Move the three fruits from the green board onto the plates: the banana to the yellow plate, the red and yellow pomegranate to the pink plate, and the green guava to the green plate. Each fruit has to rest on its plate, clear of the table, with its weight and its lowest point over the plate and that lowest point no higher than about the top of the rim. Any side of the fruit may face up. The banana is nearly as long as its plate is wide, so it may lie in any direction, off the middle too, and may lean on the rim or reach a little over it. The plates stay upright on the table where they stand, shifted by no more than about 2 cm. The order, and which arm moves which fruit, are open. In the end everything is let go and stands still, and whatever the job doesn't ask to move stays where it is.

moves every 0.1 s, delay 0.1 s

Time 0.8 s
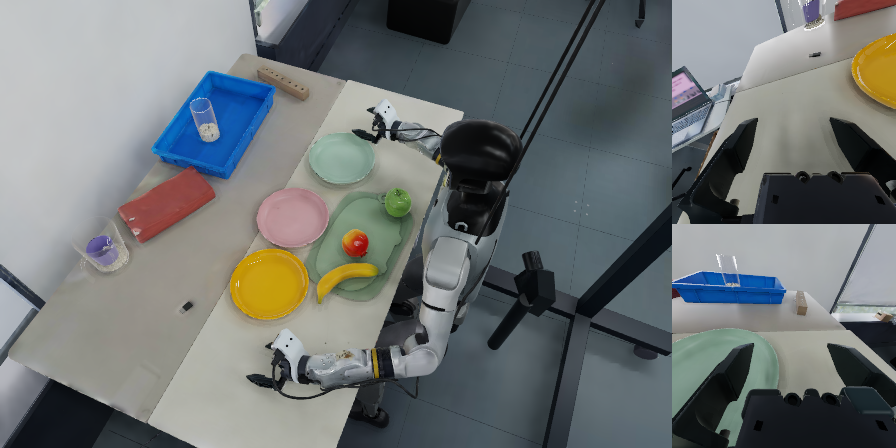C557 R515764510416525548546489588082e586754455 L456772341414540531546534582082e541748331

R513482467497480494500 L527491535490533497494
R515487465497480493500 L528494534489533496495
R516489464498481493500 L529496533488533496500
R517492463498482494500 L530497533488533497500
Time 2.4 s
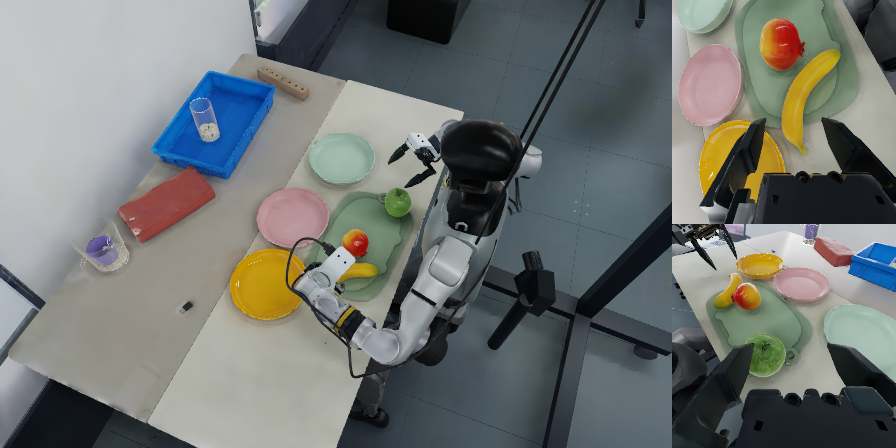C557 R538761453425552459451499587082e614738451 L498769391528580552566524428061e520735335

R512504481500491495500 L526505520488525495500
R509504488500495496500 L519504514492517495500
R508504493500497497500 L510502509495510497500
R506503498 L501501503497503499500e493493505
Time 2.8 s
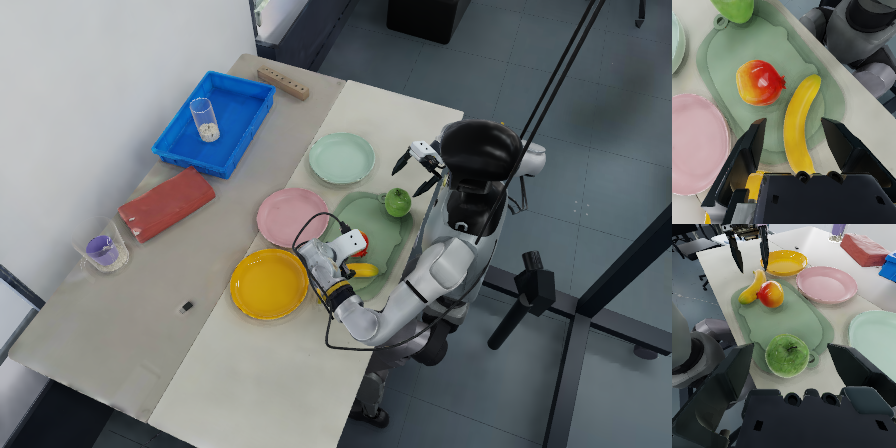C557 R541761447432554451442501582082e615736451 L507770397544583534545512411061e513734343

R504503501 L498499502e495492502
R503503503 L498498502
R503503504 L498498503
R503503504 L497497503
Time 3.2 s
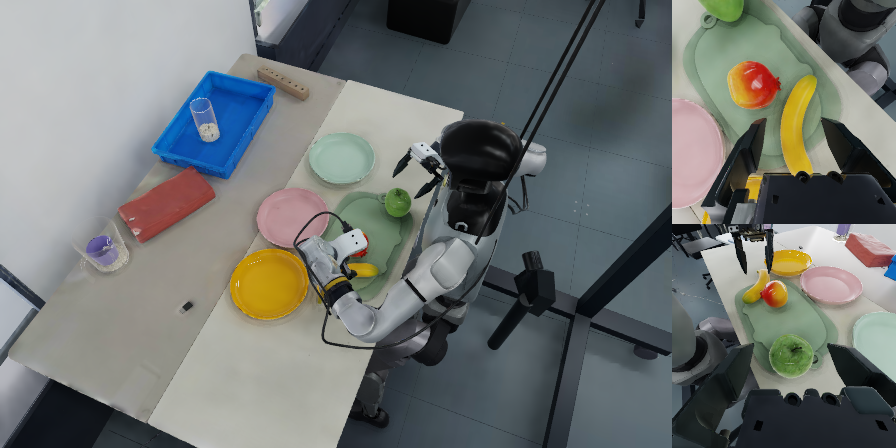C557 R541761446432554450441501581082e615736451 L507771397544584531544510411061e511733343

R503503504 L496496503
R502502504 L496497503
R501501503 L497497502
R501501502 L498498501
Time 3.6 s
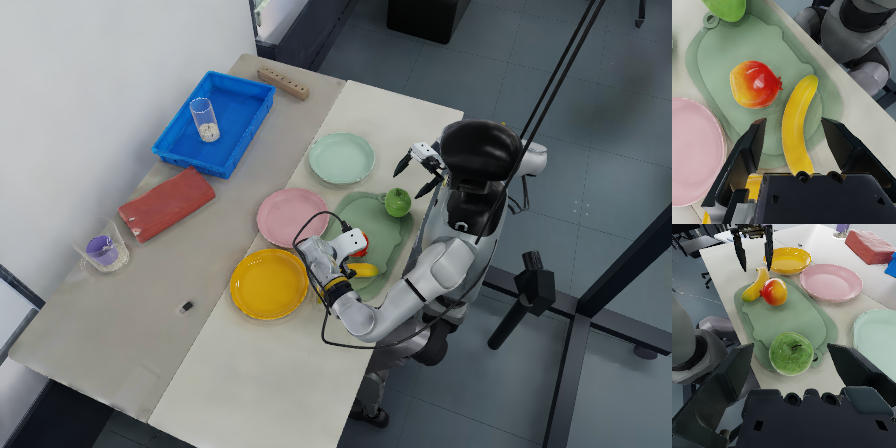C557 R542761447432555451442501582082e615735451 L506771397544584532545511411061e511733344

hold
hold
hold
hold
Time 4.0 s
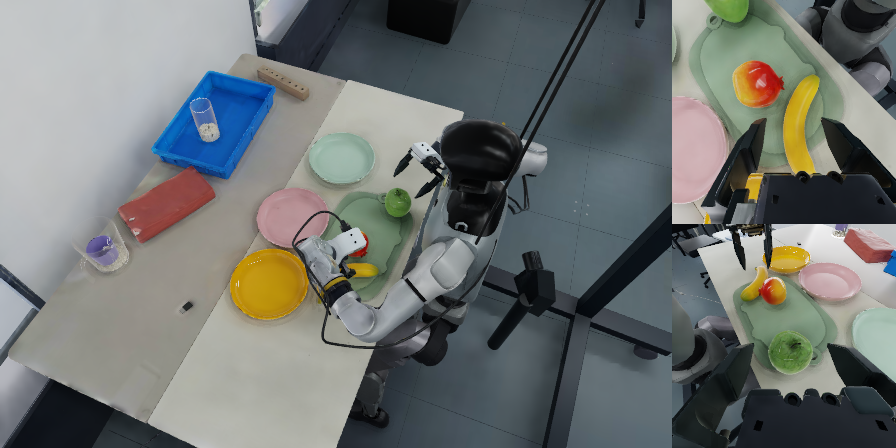C557 R542762447432555452443502582082e615736451 L506770397544584533545511411061e511733344

R497508499 L499506500
R494517497 L498513500
R490529494 L495523498
R488536492 L493532495e498502506
R491528493 L495526495e496498505
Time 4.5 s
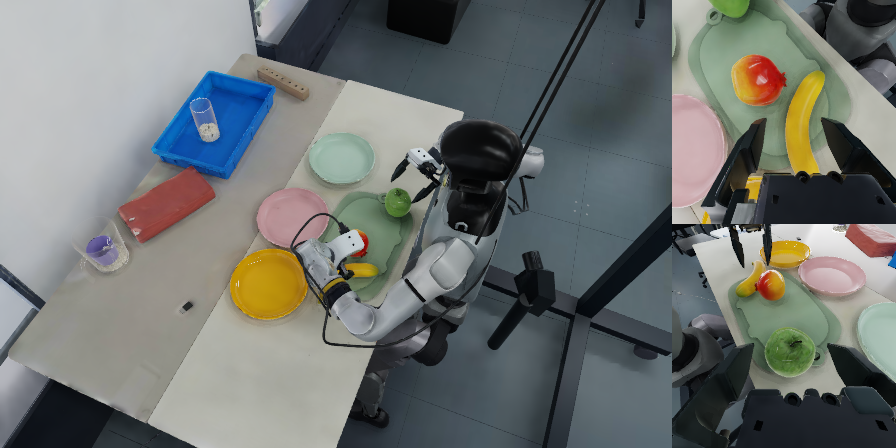C557 R539770446432555452443502582082e613739451 L504776398543583535546513412061e511734345

R493525492 L496523494
R493523492 L498520495
R494519493 L497516496
R496513494 L497512495
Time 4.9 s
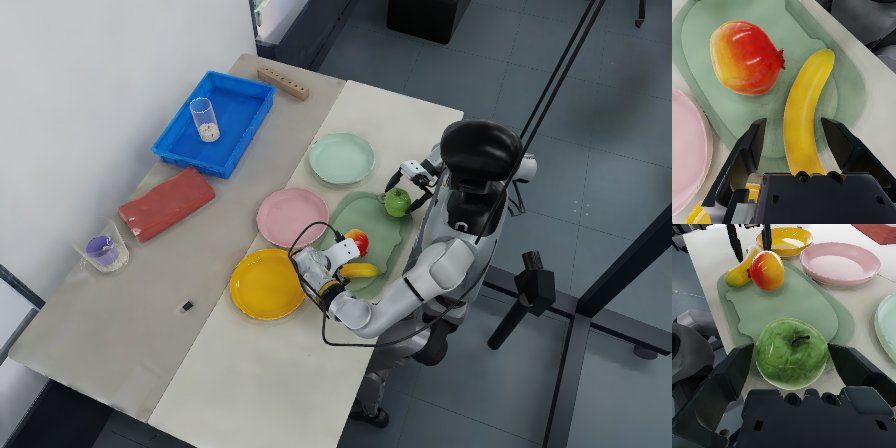C557 R537778445433556452443502582082e611743450 L502782397543583534546513412061e510734347

R498506495500498500463 L500508496498501500460e497496501
R498501497500498500463 L501505497499501500460e497495501
R499500497500499500472 L502503497499501499462
R499499498500499500473 L503503498499501499476
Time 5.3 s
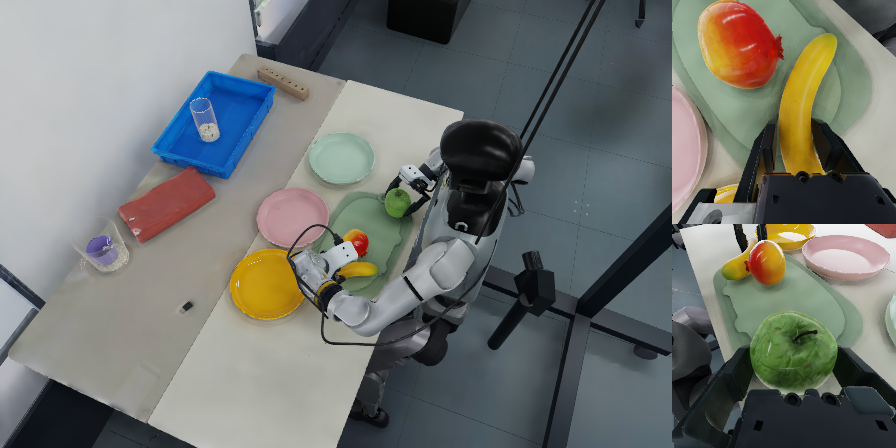C557 R537780444433556452443502582073e610744450 L502783397543584534545513412034e510734347

R499499498500499500473 L502503498499500499477
R499499497 L502503498499500500477
R499499498 L502502498
R497485501 L499488498
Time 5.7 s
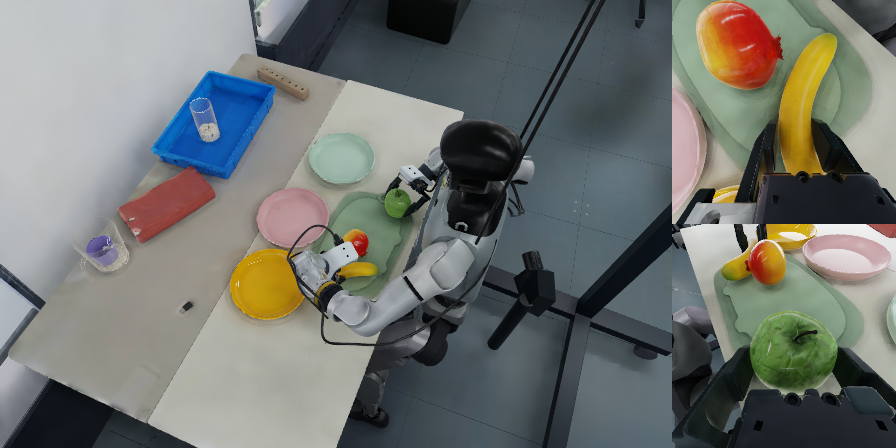C557 R537780444433557451442503582073e610743451 L502783397543584534545513412033e510733347

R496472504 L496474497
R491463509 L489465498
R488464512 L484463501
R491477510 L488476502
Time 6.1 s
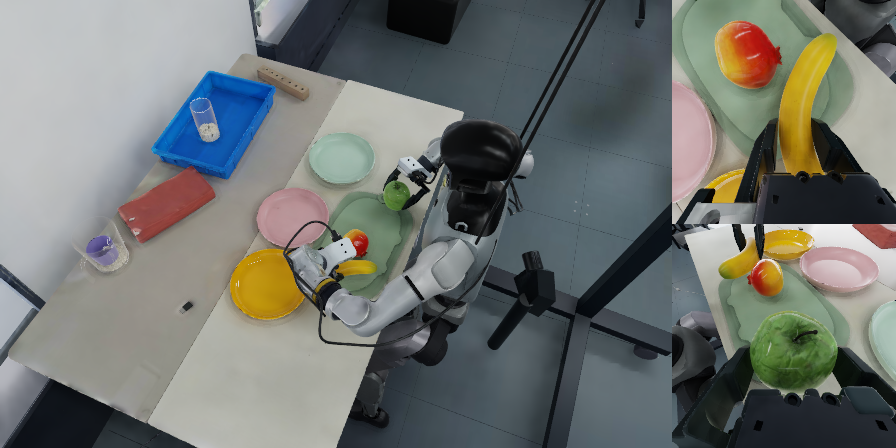C557 R534770446434557451442502581074e609741454 L499774395544584532544511411033e509730346

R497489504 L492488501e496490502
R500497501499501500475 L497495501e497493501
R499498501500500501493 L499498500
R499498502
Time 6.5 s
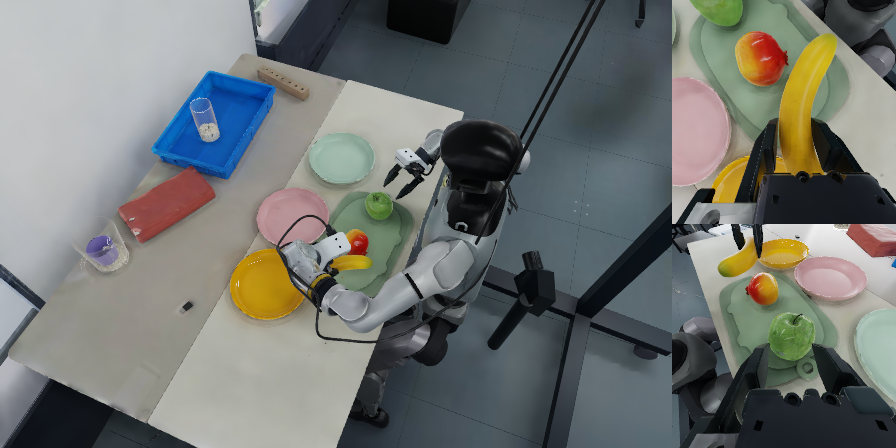C557 R533768447434557451442503582046e608741456 L498772395544584532545511411033e508727347

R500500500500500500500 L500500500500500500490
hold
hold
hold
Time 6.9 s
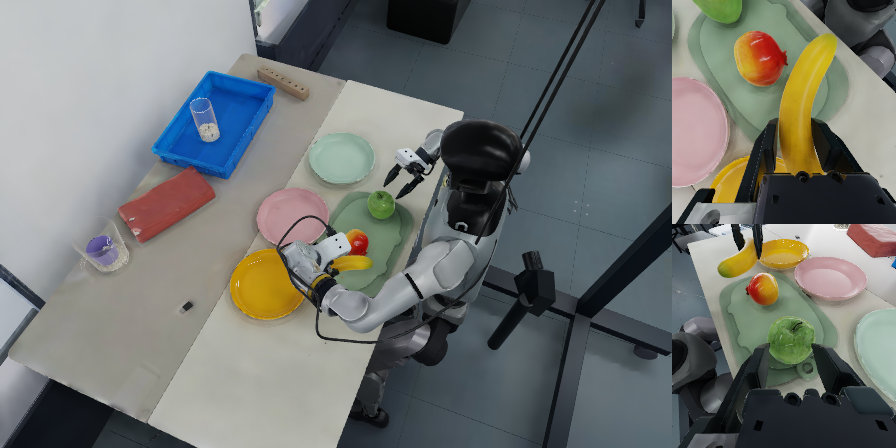C557 R533767447434557451442502581046e608741456 L498772395544584532545511411033e508727347

hold
R500499499 L495500499500496500490
L490499499500491500490
R499498499500500500506 L478499497500481500490
R498498500500500500506 L469498496500474500490
R498497500500500501508 L462498496501468500490
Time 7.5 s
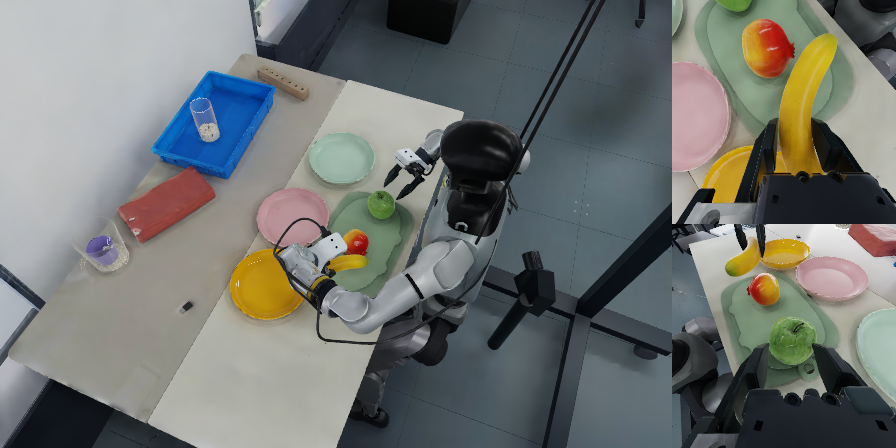C557 R533767447434557451442503581050e608740456 L492772394538584539559510420033e508726346

R498497500500500501505 L459497495501466500490e500491496
R498496500500500501507 L458497494501465500490e499491497
R497496500500501501505 L458498493500465500490
R497496500500501501507 L459500493500465500490
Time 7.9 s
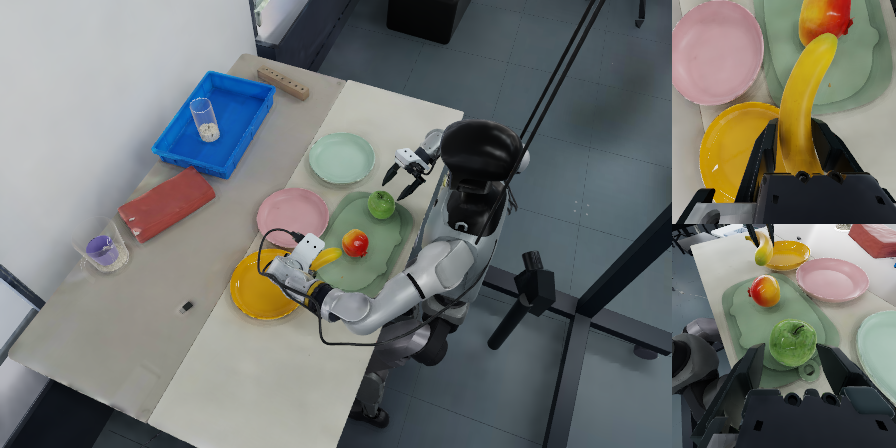C557 R533766446434556450442503581059e607740457 L479771393519584551586511450033e508724345

R497496500501500500505 L458498492500465500490
R497496500501500500508 L457497492500465500490
R498496500500500501506 L457497493500465501490
R498496501500501501507 L458501493500465501490
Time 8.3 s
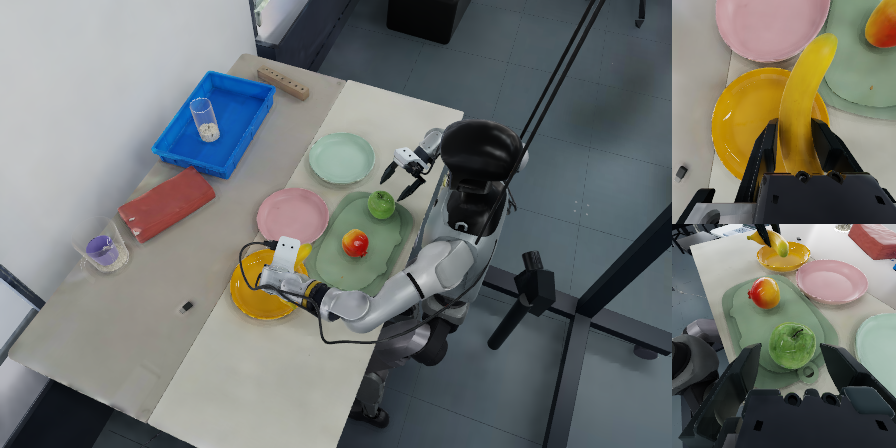C557 R532766446434557450441503581068e607740457 L465771391498584554599511487033e507724347

R498496501500501501505 L460505492500465501490
R497496500500501501507 L466514492500468500490
R497496500500500501505 L472520492500471500490
R497496500500500501507 L482521493500480501490
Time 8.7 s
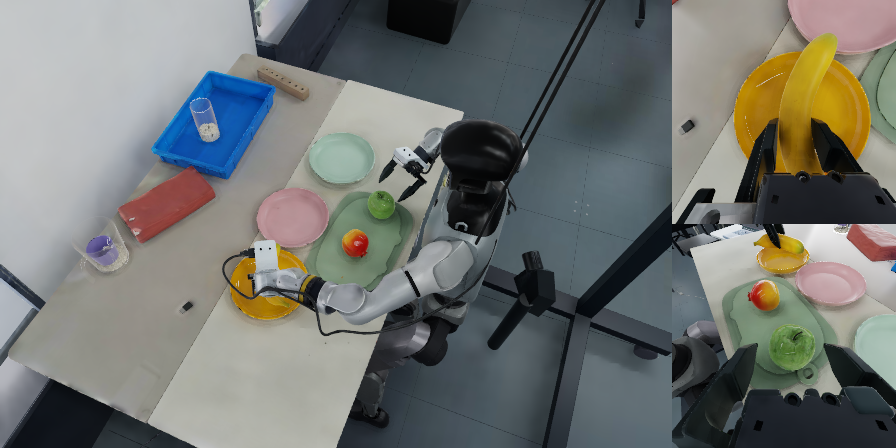C557 R532765446434556450442503581076e606740457 L453776389478584549596510525033e506726351

R498497500501500500505 L489520493499488501490
R498497501 L495514496499495501490
R498497501 L496507496
R498498501 L497502496499499501526
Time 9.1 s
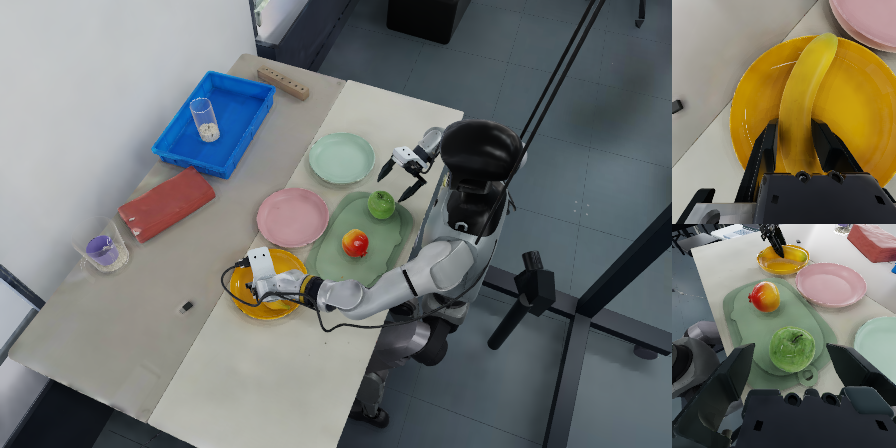C557 R531764446434557450442503581080e606740458 L451782388473584546593510535033e505729354

R499498501 L498501498499500501526
R499499501 L498500499499500501520
R499499501
hold
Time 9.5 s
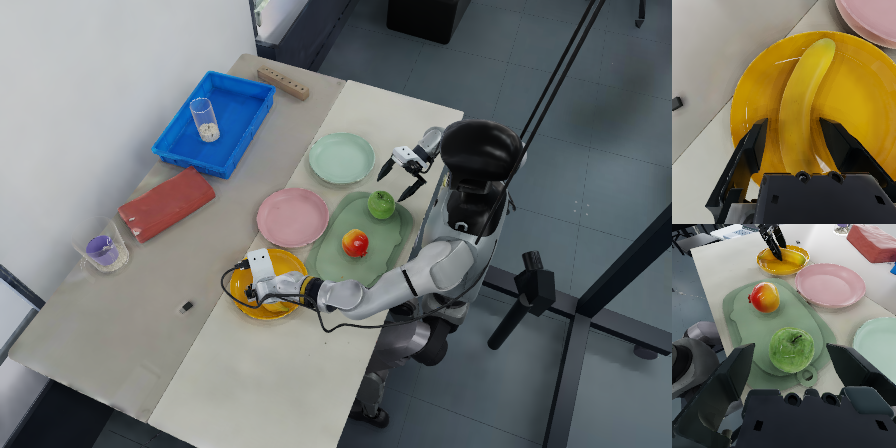C557 R531764446434557451442503581080e606740458 L451782388473584547593510536058e506729354

L498499499
hold
hold
hold
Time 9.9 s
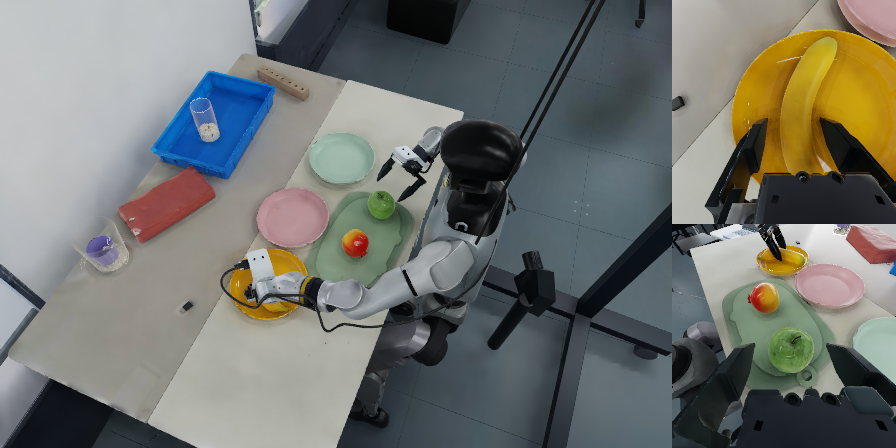C557 R531764446434557451442503581080e606740458 L451782388472584546593511535058e505729354

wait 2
R497507499 L501494499
R494513497499501501500 L502488497
R490524495 L506476494
R488531493 L508468491
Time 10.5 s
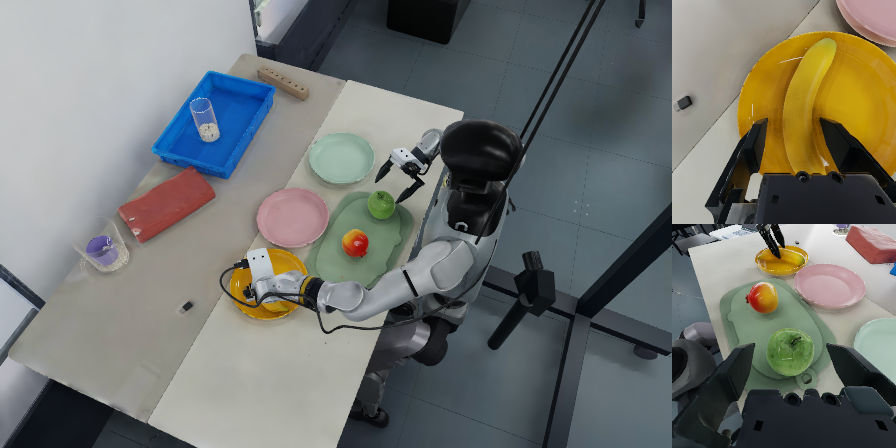C557 R529767445433555451443502582080e604742458 L451778386472585545593513535058e506727351

R491526493 L508473494
R494524493 L510474494
R495522494 L509469490
R496516495 L507474491
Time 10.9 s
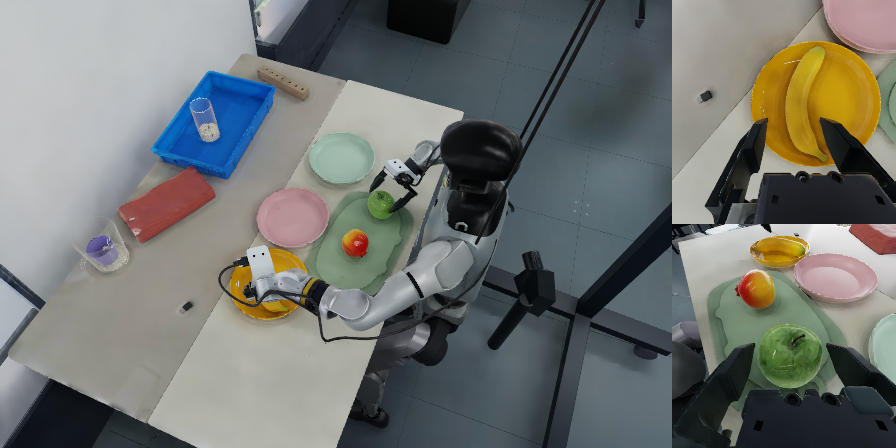C557 R526775443433556451443503582080e602746457 L453768381471585544593513535058e507722345

R498512496 L506482494
R498508496 L506488496
R498505497500500500465 L503490496
R499503497500500500465 L502495499
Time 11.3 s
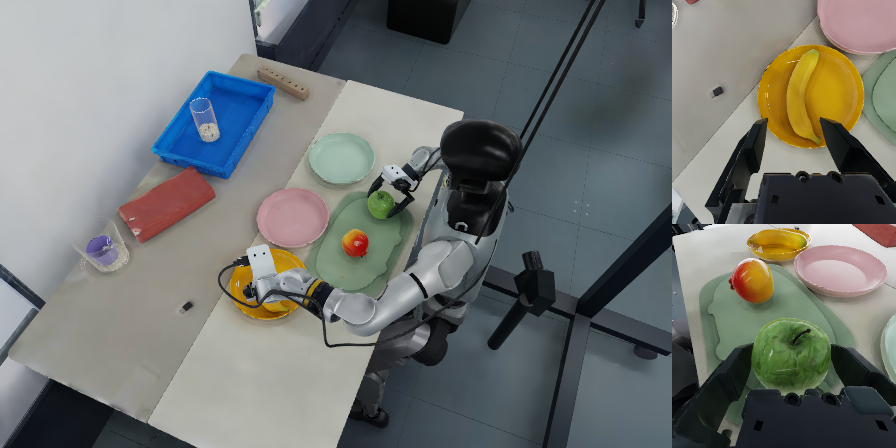C557 R525778443433556451443503582073e601747456 L454763378472585545593512535058e509719342

R500502497500499500473 L501498501
R500501497500499500473 L501498501
R500501498500499500473 L501498500
R500490500 L500498500
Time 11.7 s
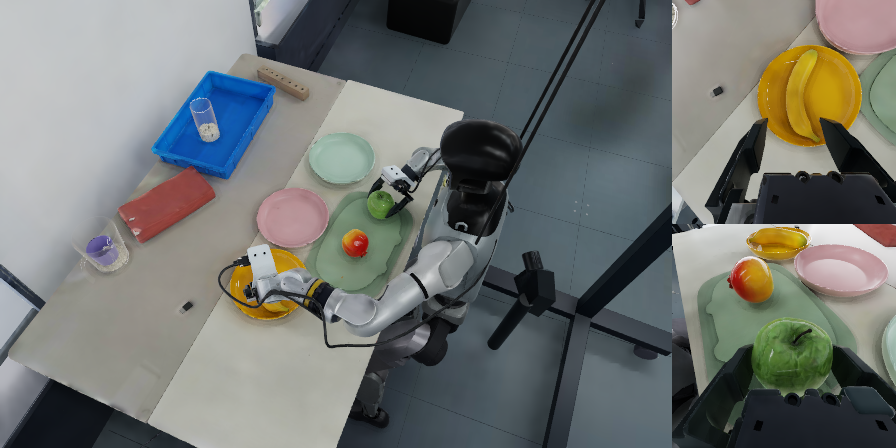C557 R525779442433556452443502582073e601747456 L455762379473585545593512534058e509718341

R499481501
R498476503
R498482501
R498486503
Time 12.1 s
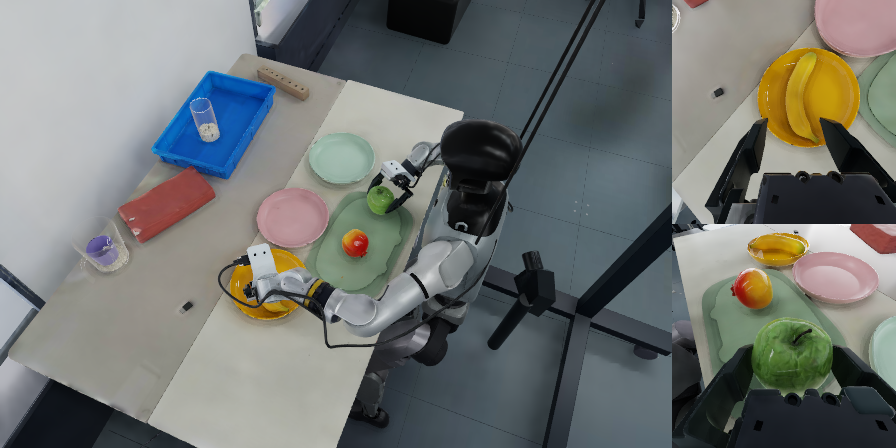C557 R524773443433557452443502582073e600746458 L455762379472584546593511535058e509718341

R497488504
R497488505
R497490504
R498491504
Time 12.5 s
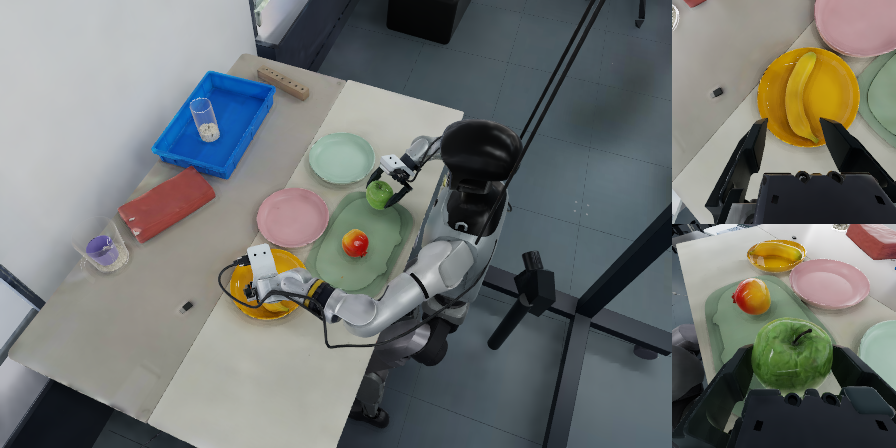C557 R523770445433557452443502582073e599745460 L455762379473584546593511535058e509718341

R498491504
R498491505
R498492504
R498495503
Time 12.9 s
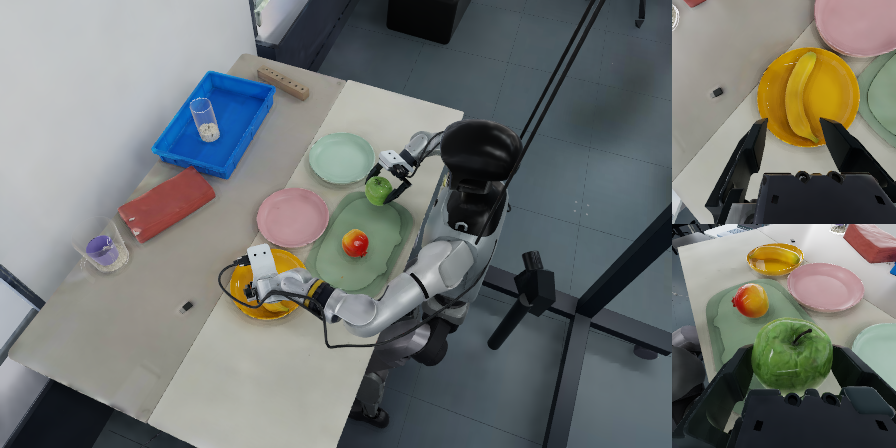C557 R523767446433556452442502582073e598744461 L455762379473584546593511535058e509718341

R499497502
R500498501
hold
hold
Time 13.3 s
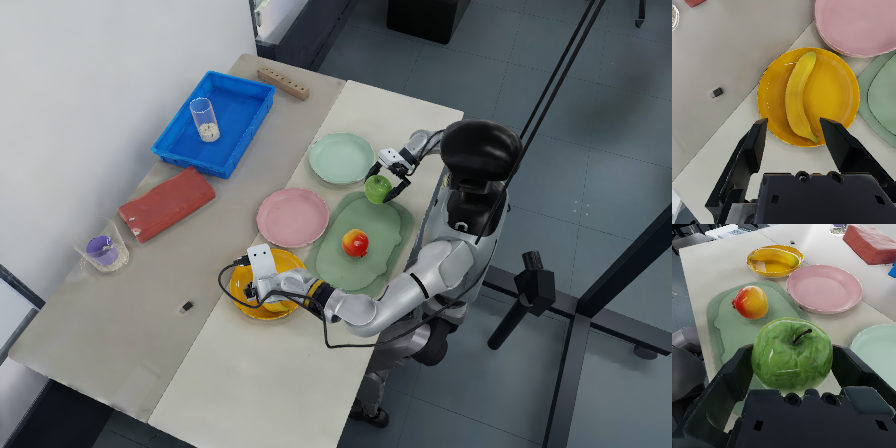C557 R522766446433556452442502582073e597744461 L455762379473584546593511535058e509718341

R495499509500504500490 L506500504501501500500
R490499518499508500490 L512500507501503500500
R479499538499516500490 L526501517503506499505
R470500552499522500490 L537501525505510498505
R465501562499526499490 L551501534507513497507
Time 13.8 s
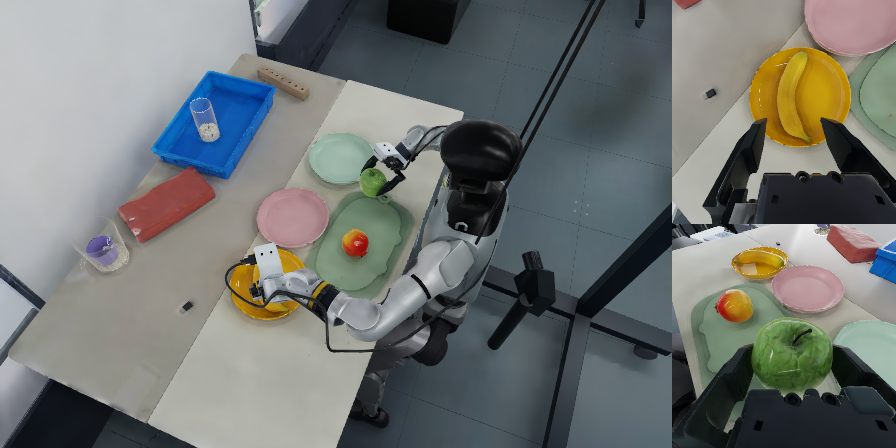C557 R516765457426556462455501589073e592744463 L462763382476584549595509531062e511718338

R465504565499528498490 L559499540508515497505
R468511564499527497490 L564498542508516497508
R470515563499526498490 L565498542509516497505
R476524553500521498490 L565499541509516497507
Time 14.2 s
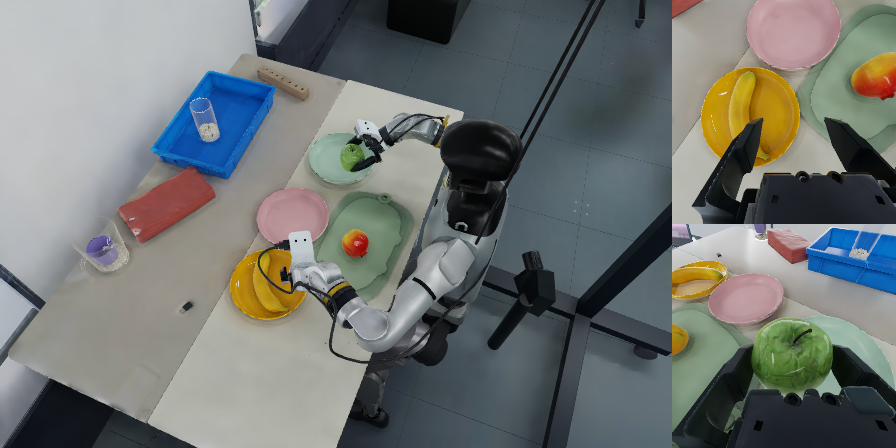C557 R502767478418556486485503599073e581746465 L483764395489580560599503514071e514719334

R480529543501517498490 L566500540508515497505
R488529527501510498490 L560500536507514498507
R493525516502505499490 L555502530506513497500
R496515507 L538502520504509498500e497518508
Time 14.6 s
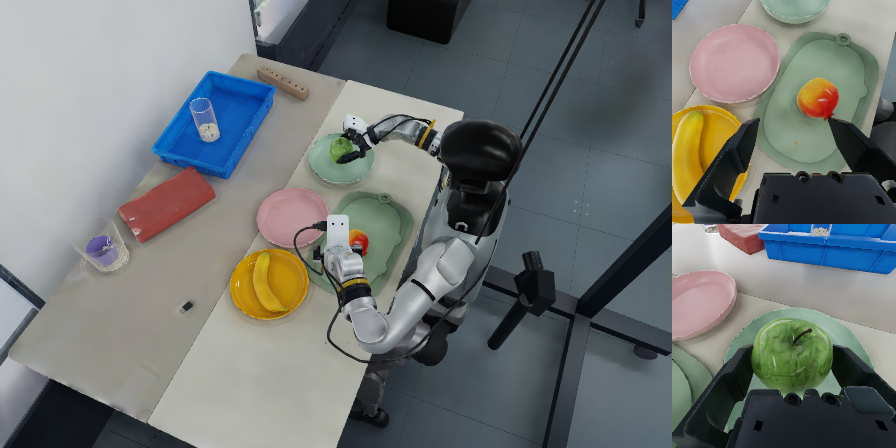C557 R498777489418558498501504600073e573747464 L502763408501573568600501498080e514723335

R496507503 L528503513502507498500e498515507
R496500501502500501514 L515502506501503499500
R497500499501500500510 L506501502
R497499499501499500508 L503501501
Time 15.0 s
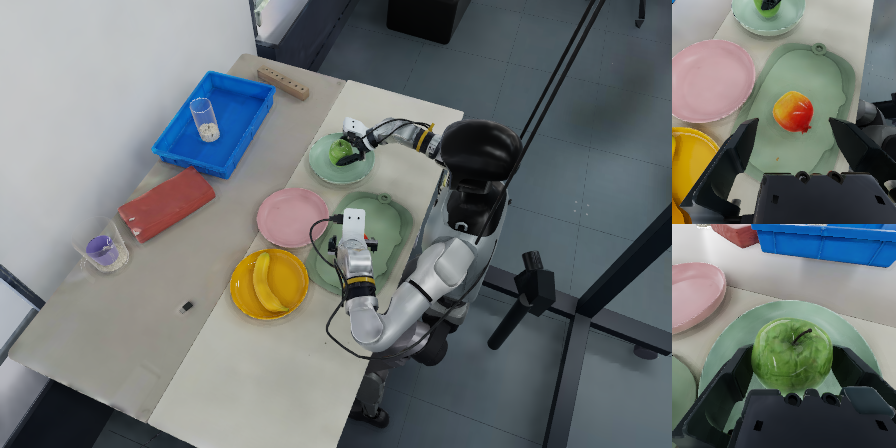C557 R497779490418557500502503600080e572747464 L509764411505572569600500493080e514727337

R497498498 L504501501
R497498499 L503500501
R497497499 L503500501
R497497499 L503501500
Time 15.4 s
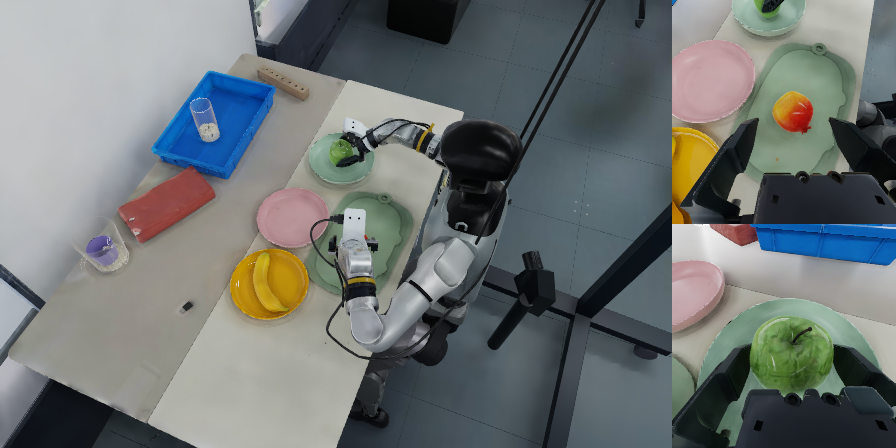C557 R497779490418558500502502600081e572747464 L509764411506572569600500492080e514727337

R498498499 L502501500
hold
hold
hold
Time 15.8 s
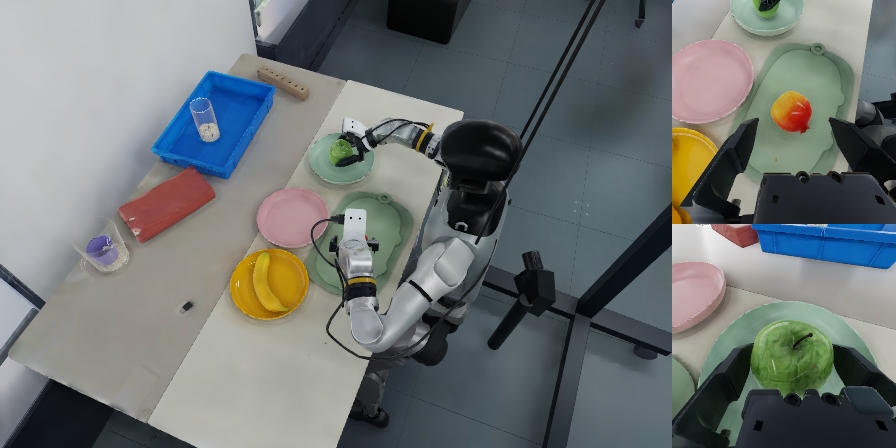C557 R497779490418557500501502600081e572747464 L510764411506572569600499492080e514728337

R504494500 L501507505
R508487500 L502515509
R517478501 L501524512499500500500
R522470503 L499529511
R522468501 L499529511
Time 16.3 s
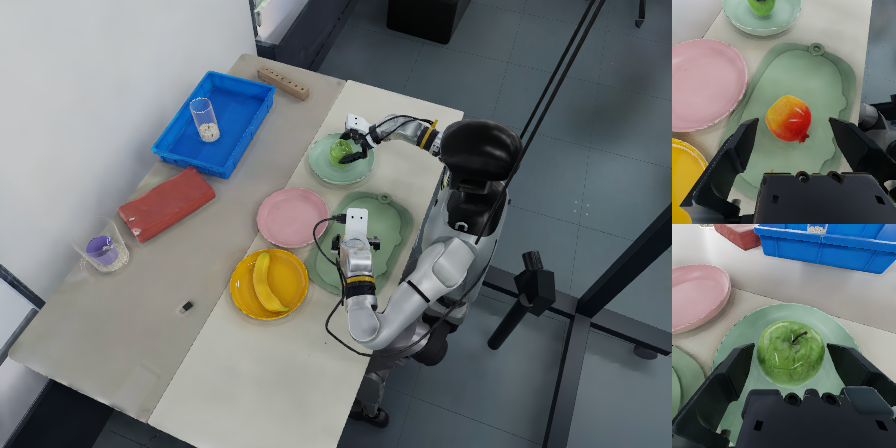C557 R501773490418558500501501600081e576746465 L511770416508571570600498491080e513732340

R522468502 L498526508
R525468503 L498522507
R524470505 L498518505
R520476504 L499514503
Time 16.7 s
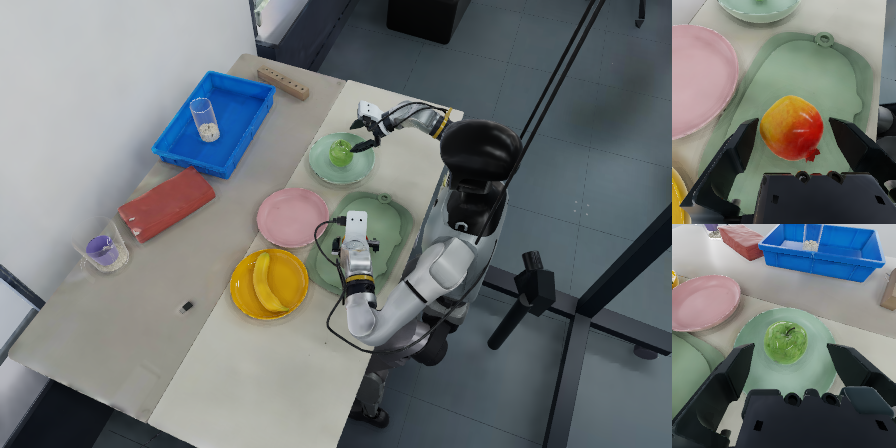C557 R509762491418558500500501600081e583742467 L511778419507572569600498492080e514737344

R516481504 L499510502
R511489504 L500506501499501501460
R506494503 L500503500499501501460
R503498503 L500502500499501501466
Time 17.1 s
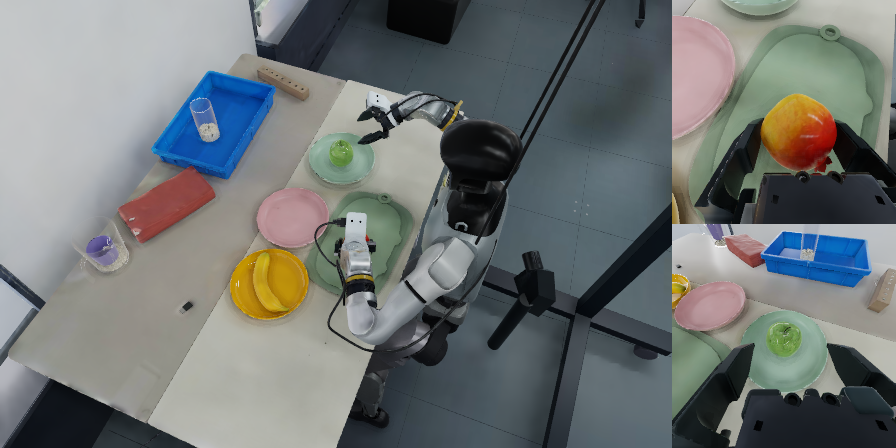C557 R512757492418557499500502600081e586740468 L511780419507572569600499492061e514738345

R503500503 L500501500499500501473
R503500503 L500501499499500501473
R503500503 L500501499499500500473
R503500503 L499490500
